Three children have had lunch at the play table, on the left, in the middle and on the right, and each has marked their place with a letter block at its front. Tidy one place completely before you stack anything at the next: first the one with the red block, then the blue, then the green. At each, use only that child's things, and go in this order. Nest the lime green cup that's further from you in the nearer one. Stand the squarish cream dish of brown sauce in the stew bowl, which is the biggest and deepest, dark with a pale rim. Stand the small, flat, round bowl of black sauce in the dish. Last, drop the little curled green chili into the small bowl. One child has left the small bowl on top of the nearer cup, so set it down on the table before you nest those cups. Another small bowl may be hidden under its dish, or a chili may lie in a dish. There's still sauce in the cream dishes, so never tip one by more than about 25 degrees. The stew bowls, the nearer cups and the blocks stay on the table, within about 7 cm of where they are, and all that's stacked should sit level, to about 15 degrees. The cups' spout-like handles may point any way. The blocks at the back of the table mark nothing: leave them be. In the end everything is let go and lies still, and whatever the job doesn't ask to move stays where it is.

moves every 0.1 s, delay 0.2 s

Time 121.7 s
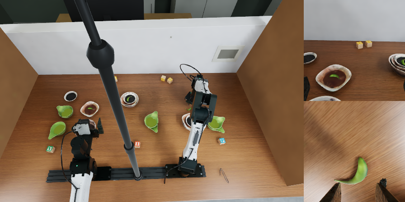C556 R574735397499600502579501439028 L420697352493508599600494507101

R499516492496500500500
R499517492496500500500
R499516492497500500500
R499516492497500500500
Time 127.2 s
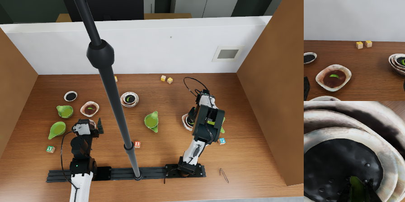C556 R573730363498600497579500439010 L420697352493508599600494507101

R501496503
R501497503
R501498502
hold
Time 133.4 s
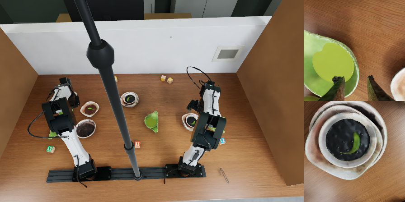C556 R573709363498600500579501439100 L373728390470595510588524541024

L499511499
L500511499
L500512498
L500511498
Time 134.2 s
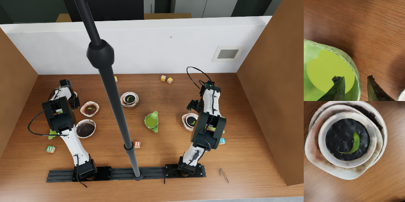C556 R573709362498600500579501439100 L372733391470595510587524542024

L502503498
L502503498
L502502499
hold
hold
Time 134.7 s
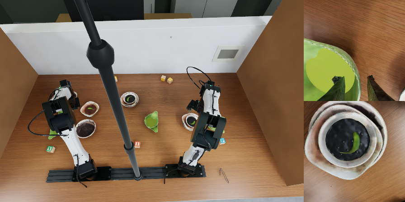C556 R573709362498600500579501439100 L372733390470595509588524541024

hold
L500500500500500500476
L500500500500500500476
L500500500500500500493
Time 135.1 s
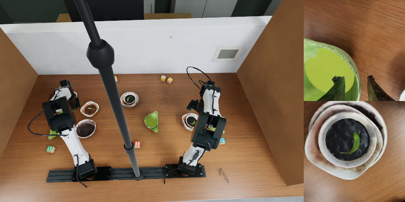C556 R573709362498600500579501439100 L372733390470595509588524541016

L500500500500500500494
L500500500500500500494
L496477508505500502494
L493455516510500504494
L493441503508496504494
L493428490506492503494
L489423477508486504494
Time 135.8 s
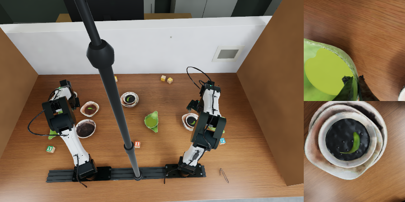C556 R573709362498600500579501439100 L372732390471595509589523540006

L485425471510481506494
L485444465509480506494
L488466459506481506494
L491483457503484504494
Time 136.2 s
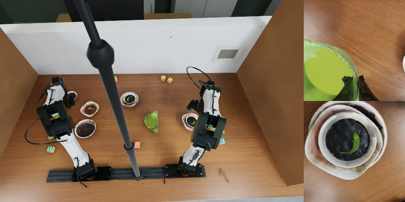C556 R573709362498600500579501439100 L371717380472596506584522551006

L493487472502489504494
L493489481503491505494
L493491485504492505494
L493493482503491505494
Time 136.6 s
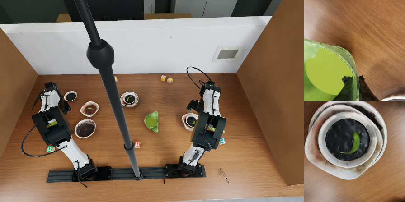C556 R573709362498600500579501439100 L369716368471596501576522562006

L493490486503492505494
L495489493503495505494
L495490498503497505494
L495491499502497505494
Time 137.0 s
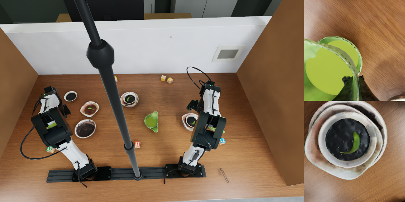C556 R573709362498600500579501439100 L368719363472596499572522566006

L495489499502497505494
L495491499502497504494
L495494499501498504494
L495496499501498504494
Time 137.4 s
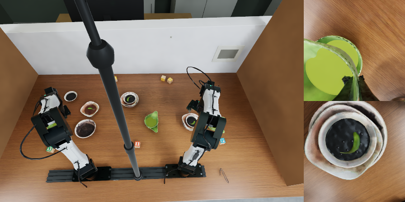C556 R573709362498600500579501439100 L368720363472596499571522566006

L496498498500498503494
L496497498500498503494
L496496498500498503494
L496495498500498503494
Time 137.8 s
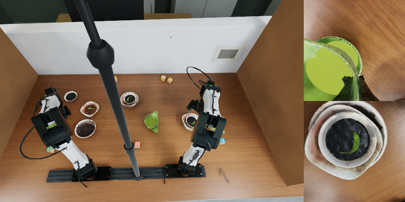C556 R573709362498600500579501439100 L368721363472596499571522567006

L496495498500498503494
L496494499500498503494
L496495499500498503494
L496495499500498503494
L497495500
L498495500
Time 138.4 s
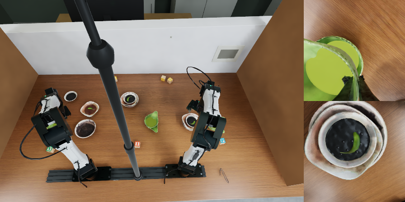C556 R573709362498600500579501439100 L368721362471596499571523567006

L498496501
L499496501
L500496501
L500496502
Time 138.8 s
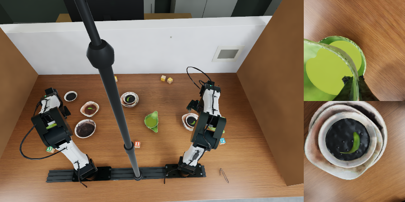C556 R573709362498600500579501439100 L368721362469595498570524568006

L500496501
L500496502
L500496502
L499496502
L499496502
L500496502
L500497502
L500497501
L500498501
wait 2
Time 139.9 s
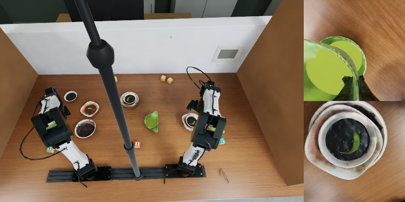C556 R573709362498600500579501439100 L367721362469595498569524568006

hold
L500506502500501501494
L500511503
L500515502499501502494
L502516497
L504520494496500500494
L506524492495500499494
